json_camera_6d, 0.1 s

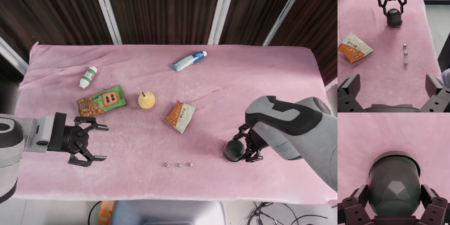R 264 134 799, -39 45 80, 5 88 -47, 67. L -198 95 657, 83 19 53, 4 92 -38, 84. Camera 851, -1 -38 -93
{"right": {"position": [0.264, 0.134, 0.799], "rotation": [0.918, 0.147, 0.368, 0.047, 0.882, -0.469], "gripper": 0.067}, "left": {"position": [-0.198, 0.095, 0.657], "rotation": [0.558, -0.335, -0.759, 0.036, 0.924, -0.381], "gripper": 0.084}}

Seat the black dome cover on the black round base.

{"right": {"position": [0.259, 0.143, 0.799], "rotation": [0.913, 0.122, 0.390, 0.039, 0.924, -0.379], "gripper": 0.055}, "left": {"position": [-0.198, 0.095, 0.657], "rotation": [0.557, -0.337, -0.760, 0.036, 0.923, -0.382], "gripper": 0.085}}
